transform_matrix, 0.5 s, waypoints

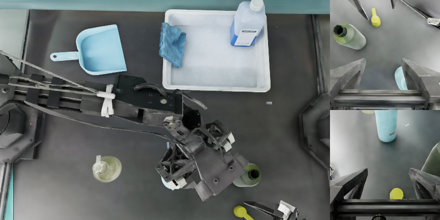R -219 -165 95, 43 78 -46, 87 -50 -3, 64. L -128 -74 182, -43 -36 -83, -62 78 -2, 55. Camera -160 5 803, 26 1 -97, 2 -100 -1
right matrix: 0.254 0.866 0.430 -0.219 0.384 -0.499 0.777 -0.165 0.888 -0.032 -0.459 0.095; gripper: 0.064
left matrix: -0.655 -0.623 -0.428 -0.128 -0.509 0.782 -0.360 -0.074 0.559 -0.017 -0.829 0.182; gripper: 0.055

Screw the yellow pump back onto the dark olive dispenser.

right matrix: 0.143 0.957 0.252 -0.180 0.414 -0.289 0.863 -0.239 0.899 -0.019 -0.438 0.093; gripper: 0.065
left matrix: -0.501 -0.835 -0.229 -0.179 -0.664 0.540 -0.518 -0.112 0.556 -0.108 -0.824 0.148; gripper: 0.054
